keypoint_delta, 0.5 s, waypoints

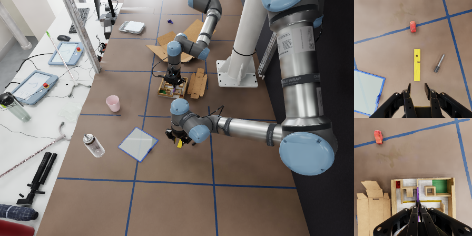R -20 991 944, 1 100 0, -98 1 22, 4. L 6 963 513, 0 100 0, 95 0 -30, 43. Camera 1020, 0 82 57, 100 1 0

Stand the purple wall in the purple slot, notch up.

R500506499495499502504499500 L500500500496500501505500498
